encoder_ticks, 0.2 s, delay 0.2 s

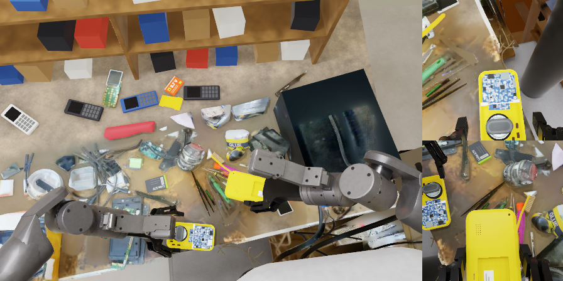R joints 13 51 -48 -131 30 55 17, 271 -21 159, 22 60 -76, 94 -35 0, 60. L joints -11 75 54 -112 -18 -3 -48, 205 152 75, -12 -70 -71, -98 18 0, 72. Camera 132 83 931, 31 -3 -95, -11 -99 0
2200,2632,1503,556,2392,2669,2238,60,1926,2897,2664,776,1840,2018,1505,72

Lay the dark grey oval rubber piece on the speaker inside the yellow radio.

2200,2632,1503,556,2392,2669,2238,49,1918,2931,2649,735,1813,2035,1498,72
